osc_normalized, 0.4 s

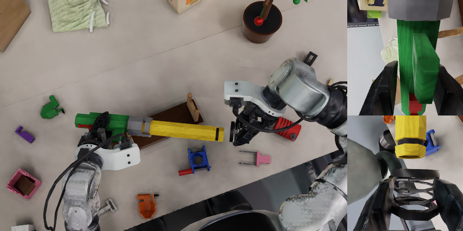R 208 -126 172, -22 58 -78, 77 -39 -51, 41. L 326 122 151, 75 -40 -52, -50 17 -85, 30. Camera 66 65 940, 28 -10 -96, -33 -94 0

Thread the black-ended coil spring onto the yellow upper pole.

[-0.003, 0.003, -0.001, 0.000, 0.000, 0.000, 1.00, 0.000, 0.000, 0.000, 0.000, 0.000, 0.000, 1.00]
